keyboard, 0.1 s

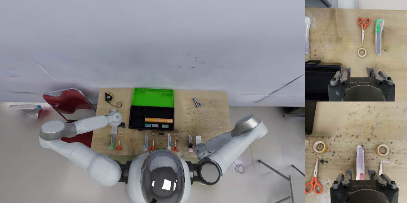R 326 1434 162, 1 97 26, 100 -1 1, 40. L -246 1344 276, 0 100 0, -100 0 1, 43. Camera 1465, 0 94 35, 100 0 0

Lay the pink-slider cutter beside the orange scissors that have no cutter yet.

R> d1 r16 w16 L> z2
